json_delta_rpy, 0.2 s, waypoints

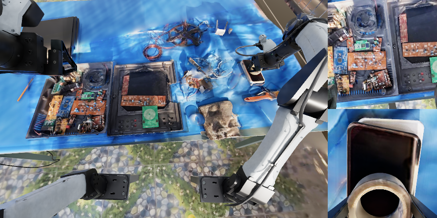R 496 -417 46, 26 4 -97, 16 -99 0, 54. L 273 271 301, 45 0 -89, -2 -100 -1, 98. Camera 53 -1 547, 42 1 -91, 2 -100 -1

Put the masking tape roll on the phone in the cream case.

{"right": {"grip": 0.82}, "left": {"position": {"x": 0.0, "y": 0.1, "z": -0.1}, "rotation": {"roll": 0.0, "pitch": 0.1, "yaw": 0.0}, "grip": 1.00}}
